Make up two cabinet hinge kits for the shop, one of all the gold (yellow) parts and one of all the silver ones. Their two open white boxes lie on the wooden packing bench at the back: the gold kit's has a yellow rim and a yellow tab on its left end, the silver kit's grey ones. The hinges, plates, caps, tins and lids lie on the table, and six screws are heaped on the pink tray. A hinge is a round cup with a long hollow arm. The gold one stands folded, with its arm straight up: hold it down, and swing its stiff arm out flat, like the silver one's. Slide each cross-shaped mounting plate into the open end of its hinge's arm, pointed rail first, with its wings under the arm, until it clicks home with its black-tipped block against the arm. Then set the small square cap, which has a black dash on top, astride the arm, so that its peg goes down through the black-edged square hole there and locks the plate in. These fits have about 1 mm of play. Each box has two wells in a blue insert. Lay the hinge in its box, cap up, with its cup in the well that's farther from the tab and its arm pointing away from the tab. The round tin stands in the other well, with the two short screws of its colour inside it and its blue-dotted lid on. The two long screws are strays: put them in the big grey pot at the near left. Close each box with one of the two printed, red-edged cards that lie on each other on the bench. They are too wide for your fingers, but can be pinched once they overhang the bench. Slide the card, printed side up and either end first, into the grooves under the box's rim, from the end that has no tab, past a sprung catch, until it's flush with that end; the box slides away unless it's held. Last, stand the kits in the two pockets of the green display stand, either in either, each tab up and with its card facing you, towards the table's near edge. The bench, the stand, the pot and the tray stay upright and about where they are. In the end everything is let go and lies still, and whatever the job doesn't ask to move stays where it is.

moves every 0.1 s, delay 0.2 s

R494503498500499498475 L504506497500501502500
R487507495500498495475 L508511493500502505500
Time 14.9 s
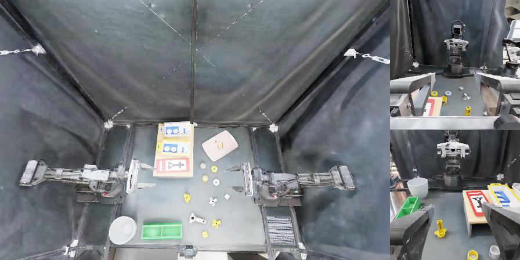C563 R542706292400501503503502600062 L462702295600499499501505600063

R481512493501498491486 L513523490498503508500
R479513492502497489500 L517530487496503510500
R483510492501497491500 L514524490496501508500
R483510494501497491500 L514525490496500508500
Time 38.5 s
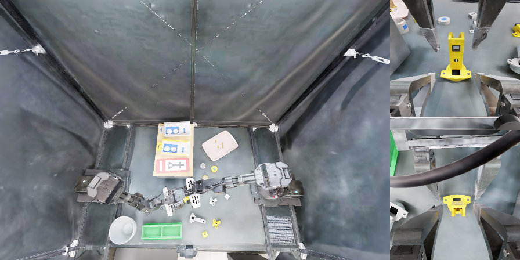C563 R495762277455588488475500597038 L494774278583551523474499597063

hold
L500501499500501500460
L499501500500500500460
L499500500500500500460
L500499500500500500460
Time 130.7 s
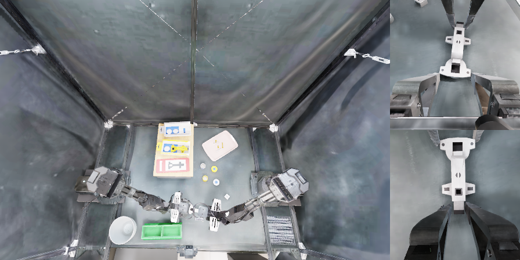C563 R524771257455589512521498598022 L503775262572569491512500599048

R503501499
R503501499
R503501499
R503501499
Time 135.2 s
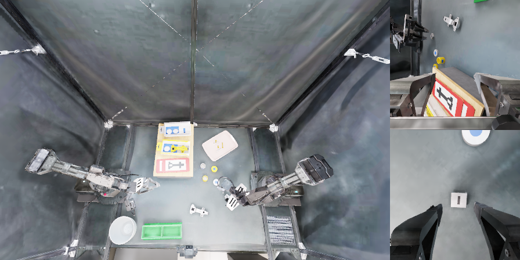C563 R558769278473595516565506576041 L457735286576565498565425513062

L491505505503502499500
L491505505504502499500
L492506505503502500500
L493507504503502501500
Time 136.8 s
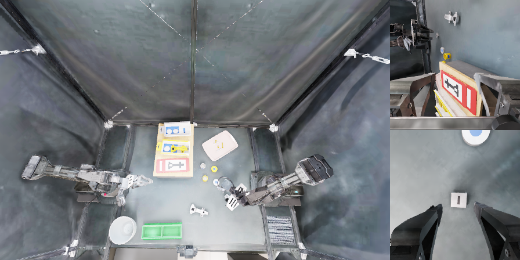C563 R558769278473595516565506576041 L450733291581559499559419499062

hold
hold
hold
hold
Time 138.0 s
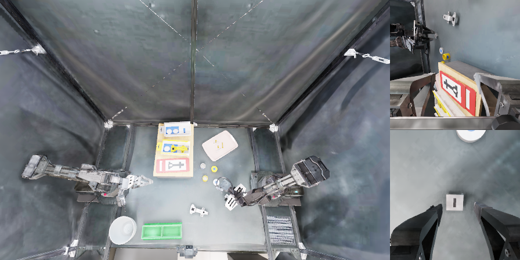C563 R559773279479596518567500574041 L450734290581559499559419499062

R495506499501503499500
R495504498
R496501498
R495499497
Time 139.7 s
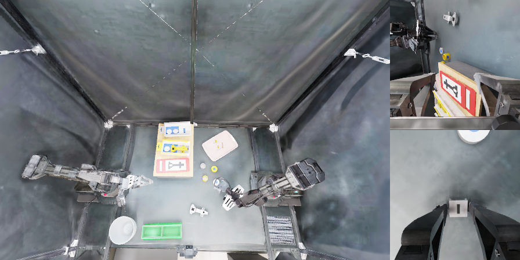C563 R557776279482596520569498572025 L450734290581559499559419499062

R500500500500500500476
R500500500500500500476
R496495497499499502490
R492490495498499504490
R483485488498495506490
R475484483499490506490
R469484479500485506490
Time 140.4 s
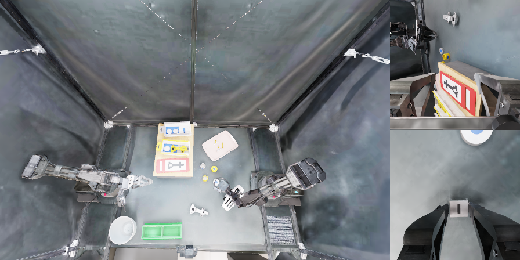C563 R555774278480596519569500573024 L450734290581559499559419499062

R467486479502483505490
R476491485502488503490
R475493484502488503490
R471492482502486503490
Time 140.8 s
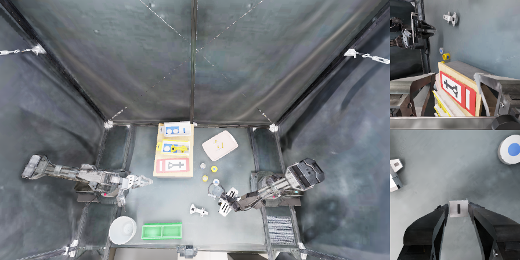C563 R545769272471595515555504583024 L450734290581559499559419499062

R476493484502489503490
R476493483502489503490
R475493484503488503490
R474493484502488503490
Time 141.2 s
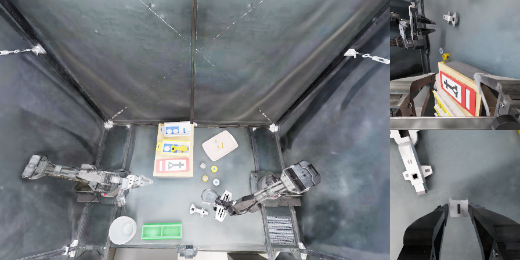C563 R537767267467593513543503590024 L450734290581559499559419499062

R483495489501493503490
R486495490501494503490
R487496490501494502490
R486496490501494502490
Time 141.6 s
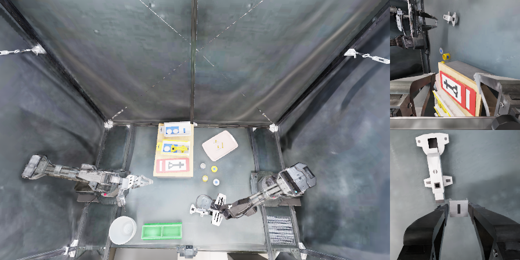C563 R530766262463592511532501595024 L450734290581559499559419499062

R488497492501495502490
R489496493501496502490
R491496493500496502490
R491497493500496502490
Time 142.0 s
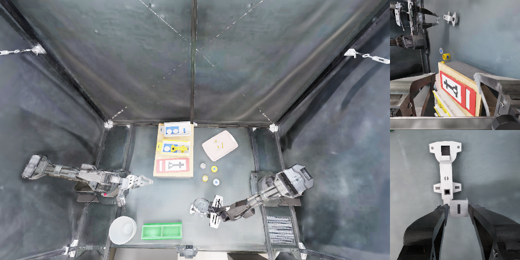C563 R526766260461592511526499597024 L450734290581559499559419499062

R491498493500496501490
R491498493501496501490
R494497495
R496497497
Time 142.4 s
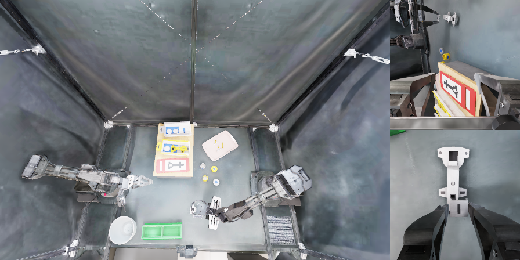C563 R524766258460591510521498598024 L450734290581559499559419499062

R498497498
R498497498
R498497498
R498497498
R499497498
R498497499
R499498499
R499498500
R499498500
hold
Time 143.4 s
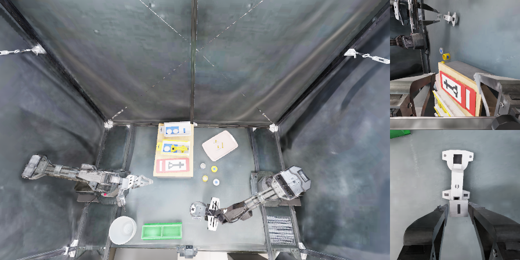C563 R523766258460591510519498598024 L450734290581559499559419499062

R499502500499502501490
R498504500499503501490
R498507500500503501490
R498511500501504501490
R498512499501503501490
R500510499
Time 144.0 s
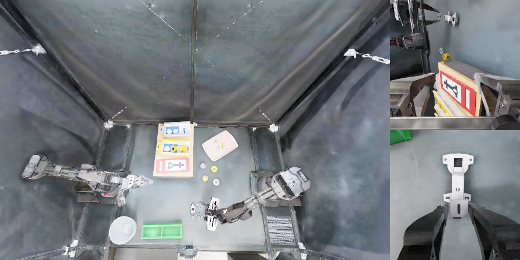C563 R521766257458590510522499597024 L450734290581559499559419499062

R501507500
R502506501
R503505501
R503505501
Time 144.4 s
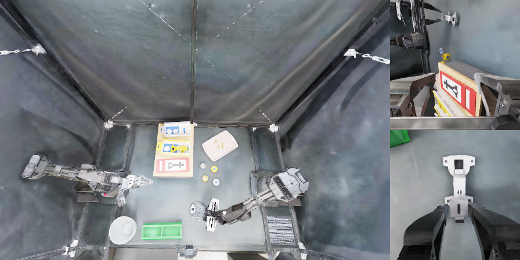C563 R521767257457589511524499597024 L450734290581559499559419499062

R503504501
R502504501
R502503502
R502502501
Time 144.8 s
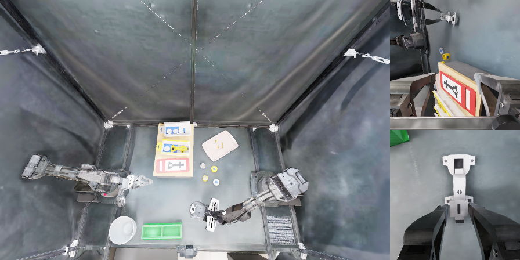C563 R521768257457590512524499597024 L450734290581559499559419499062

hold
hold
hold
hold
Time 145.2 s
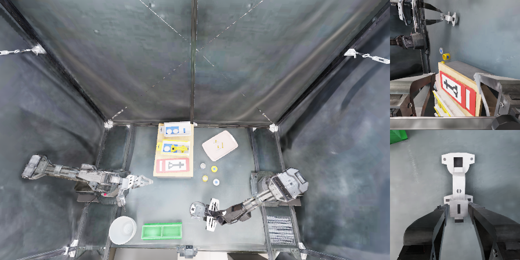C563 R521769257458590512525499597024 L450734290581559499559419499062

R501500501500501499490
R502501501500502499490
R501503502
R500504501500502499490
R499505501
R499505501500501498490
R498504501
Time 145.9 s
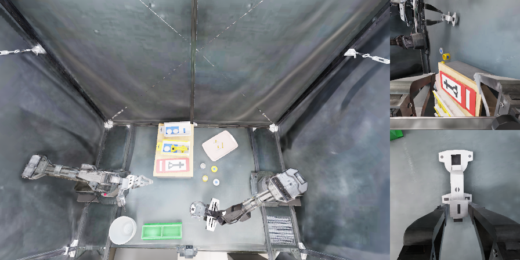C563 R522770257459590513526498596024 L450734290581559499559419499062

R500500500500500500490
hold
R500499501
hold
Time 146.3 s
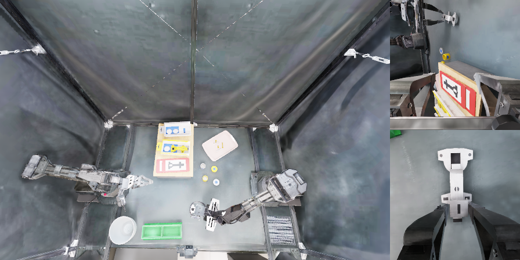C563 R522771257460591513526498596024 L450734290581559499559419499062

R501496500
R502494500499500501490
R501494499
R500494500
R499495499
R497494499500499502490
R496493498500498503490
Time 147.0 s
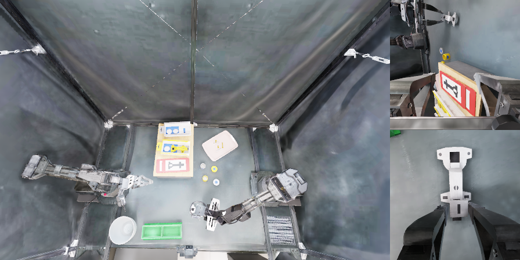C563 R522770258460591513526498596024 L450734290581559499559419499062

R496495499
R496497499
R497500501500500500490
R497501501
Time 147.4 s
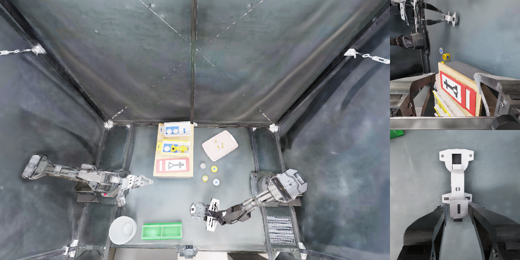C563 R522770257458590513525498597024 L450734290581559499559419499062

R498503501
R497503500
R497504501500501499490
R500500500500500500490
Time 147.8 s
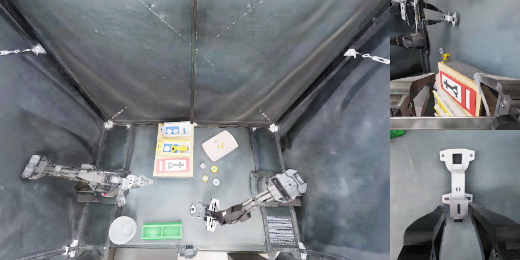C563 R522771257458590513524498597024 L450734290581559499559419499062

R500500500
R500500501
hold
R501497500
R502494500499500501490
R502494500
R501494499
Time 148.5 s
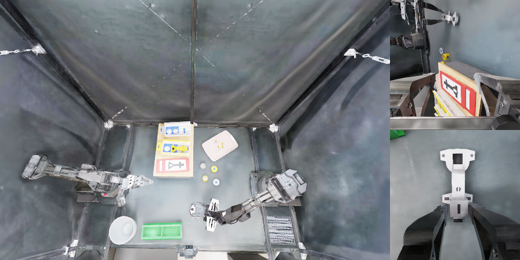C563 R521771257458590513524497597024 L450734290581559499559419499062

R499494498
R497494499499501502490
R496493500499502503490
R495495500
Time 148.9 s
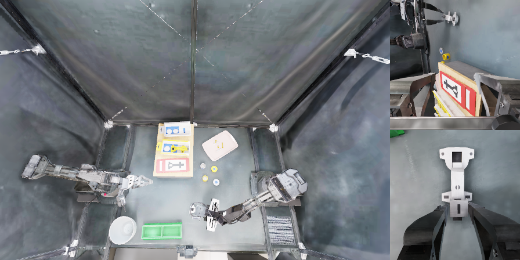C563 R522770257458590513524498597024 L450734290581559499559419499062

R496497500
R497499500500500500490
R498501501
R498503501
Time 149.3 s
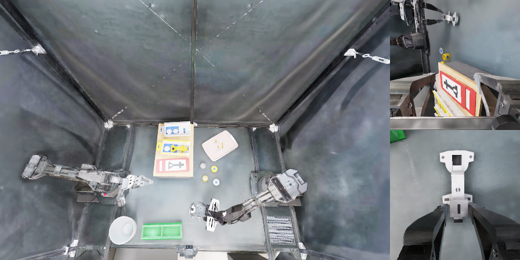C563 R521770257457589513526498597024 L450734290581559499559419499062

R496503501
R496504501500500499490
R500500500500500500490
R500500500
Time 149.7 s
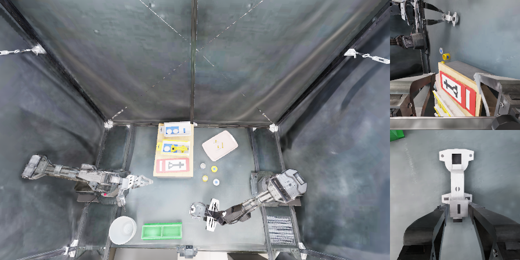C563 R521771257457589513525498597024 L450734290581559499559419499062

R500500501
hold
R501497501
R502494500499500501490
R501494500
R501494500
R499495499
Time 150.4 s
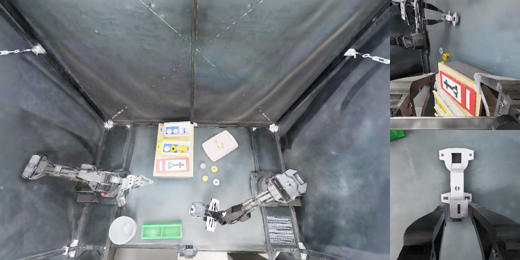C563 R521771257457589513525498597024 L450734290581559499559419499062

R497493499500499502490
R495492499500498503490
R495495499
R496497500
R497499500500500501490
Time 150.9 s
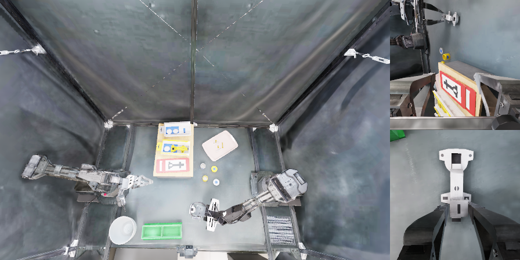C563 R521770257456589513524498597024 L450734290581559499559419499062

R498501501
R498503501501501499490
R498504501
R497504500
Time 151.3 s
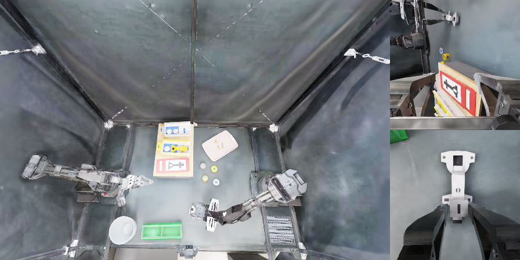C563 R521771257455589513523498597024 L450734290581559499559419499062

R496503500500501499490
R495502500
R495502500
R500500500
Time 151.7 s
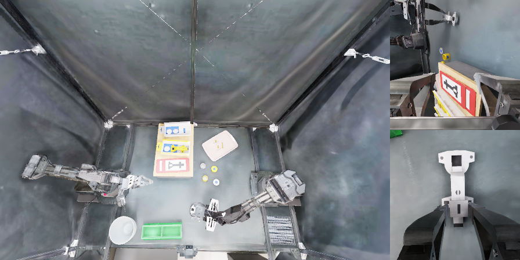C563 R521772257457589514524496597024 L450734290581559499559419499062

R500500500
R500500501
R500499501
R501498501
R501497501
R501497501
R500497501500500500516
R500497501500500500516
R500497501500500500513
R500497500
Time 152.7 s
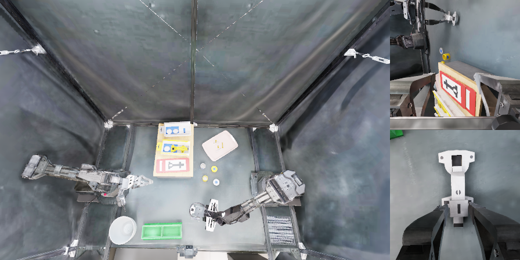C563 R521772257457589514524496597031 L450734290581559499559419499062

R500497500
R499497501
R499497501
R499497500
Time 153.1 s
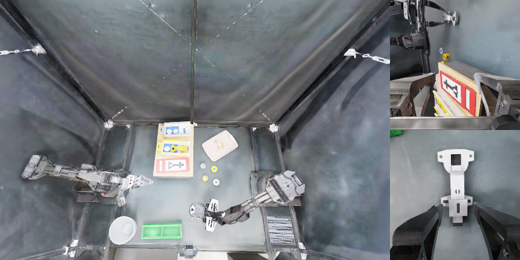C563 R521772257458589514524496597038 L450734290581559499559419499062

hold
R498498500500500503500
R497497500501500505500
R495497501502499510500
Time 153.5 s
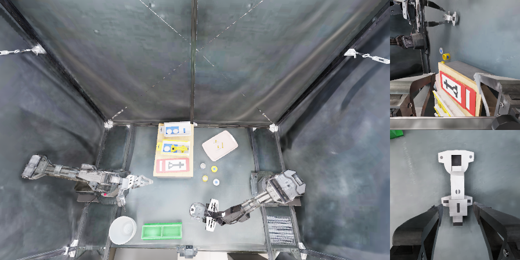C563 R521772257457589514524496597038 L450734290581559499559419499062

R493497500503498513500
R489497500504497516500
R488498500505496518500
R492501500505496512500
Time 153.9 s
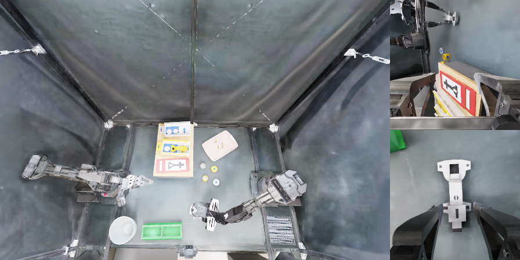C563 R518771258446583516526498597038 L450734290581559499559419499062

R494505500506495510500
R494507501505497510500
R494507502505497511500
R494508502506497511500
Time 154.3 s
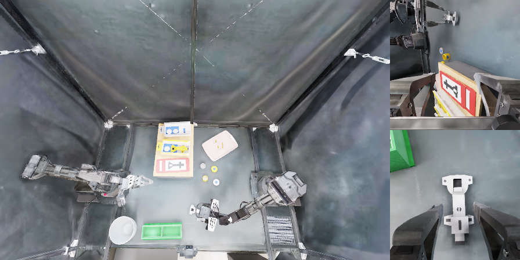C563 R514769258432571517524500597038 L450734290581559499559419499062

R494509502506497512500
R495510502506498512500
R498507501505498507500
R500506501504498503500
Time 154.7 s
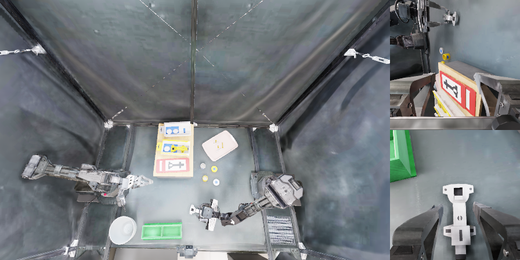C563 R511770259421559519523500597038 L450734290581559499559419499062

R502506501
R502506501
R502505501
R502505501
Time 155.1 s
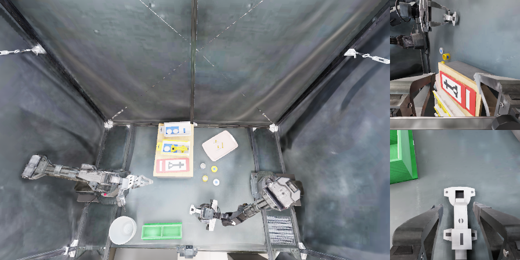C563 R510770259418554519521498598038 L450734290581559499559419499062

R501504501
R501503500
R501502501
hold
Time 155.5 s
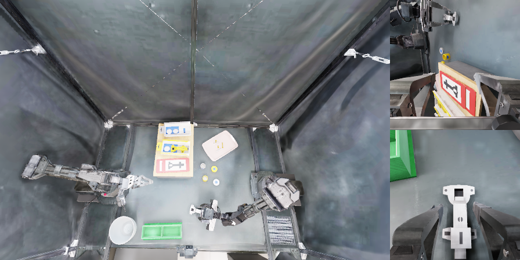C563 R510772259418554519521497598038 L450734290581559499559419499062

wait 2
R501501500499500500500
R503503500497500501500
R503503501
hold
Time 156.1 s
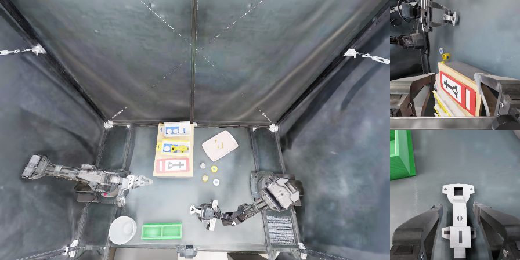C563 R511772259418554519521498598038 L450734290581559499559419499062

hold
hold
hold
hold
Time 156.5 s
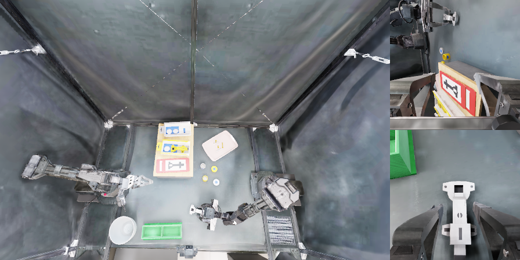C563 R512773259418554518521500598038 L450734290581559499559419499062

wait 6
R499500500500501500461
R499500500500501500461
R500500500500500500475
R500499499500500500483
R500500499501500499483
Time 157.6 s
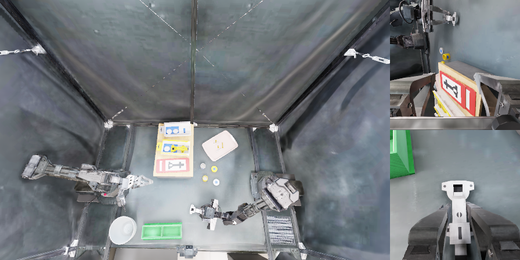C563 R512773259418554518522500598018 L450734290581559499559419499062

R500500499501500499483
R499492502499501501490
R498484504497501503490
R496471514501504504490
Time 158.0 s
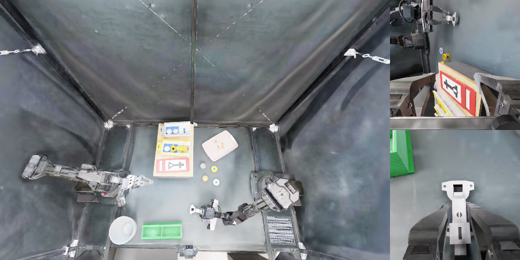C563 R512773259418554519522499598018 L450734290581559499559419499062

R493460525505507504490
R490454539509511501490
R486451547511515499490
R484451552509517497490
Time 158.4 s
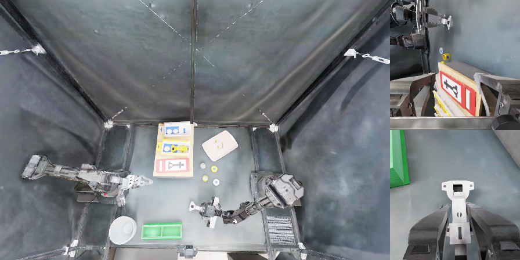C563 R511765265418552525526494596018 L450734290581559499559419499062

R484454553507518495490
R486460548503516494490
R487466541500514495490
R488469536499512495490
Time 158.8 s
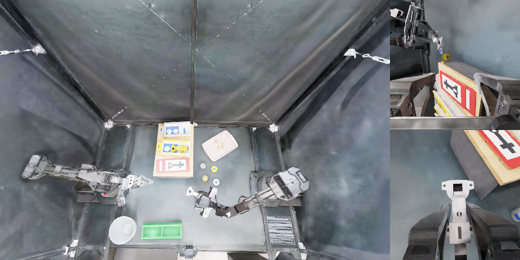C563 R507752283429553546541477589018 L450734290581559499559419499062

R491476523498508498490
R490476524497507498490
R489474527497506496490
R487471535496508495490
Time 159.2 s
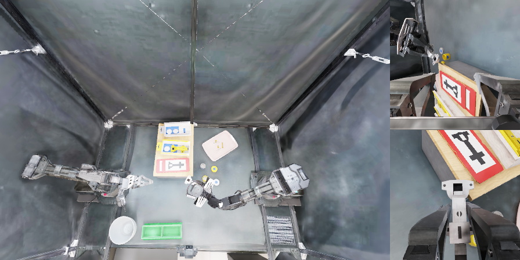C563 R505746295441559555549472582018 L450734290581559499559419499062

R490476527496507498490
R490476526495506499490
R488476527495504497490
R486474534494504496490
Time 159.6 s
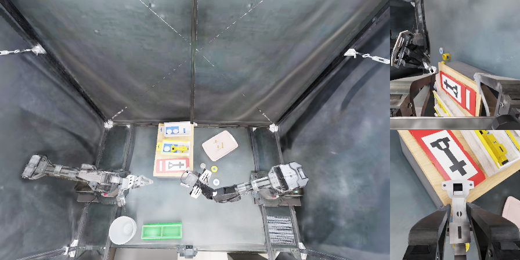C563 R502740305451565558553470579018 L450734290581559499559419499062

R490480527495504498490
R489482527494503498490
R487480528493500498490
R486478535492500497490
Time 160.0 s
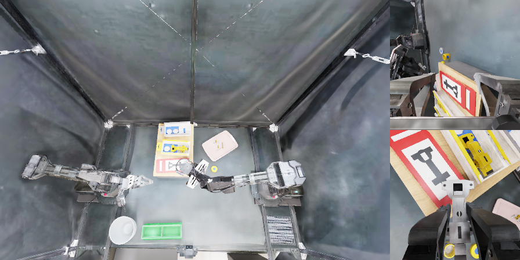C563 R500735315459572556554470578018 L450734290581559499559419499062

R489481528494501499490
R489482528494500501490
R486481529494497501490
R485479536492496500490
